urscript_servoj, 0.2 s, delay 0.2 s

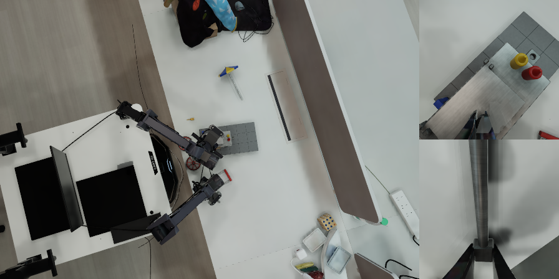R joints 22 101 61 -52 -8 81, 261 -175 15, -11 12 -99, -87 -49 4, 18. L joints -49 130 134 -85 -34 -81, 385 8 169, 46 26 -85, 56 -82 5, 12. Camera 334 -94 1469, 3 9 -100, 95 -30 0
servoj([0.3754, 1.7615, 1.0664, -0.9041, -0.1373, 1.4103]) # right
rq_move(206) # right
servoj([-0.8544, 2.2612, 2.3435, -1.4759, -0.5873, -1.4099]) # left
rq_move(223) # left

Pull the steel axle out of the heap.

servoj([0.3754, 1.7615, 1.0650, -0.8999, -0.1373, 1.4103]) # right
rq_move(170) # right
servoj([-0.8699, 2.3011, 2.3892, -1.5192, -0.6341, -1.4236]) # left
rq_move(255) # left
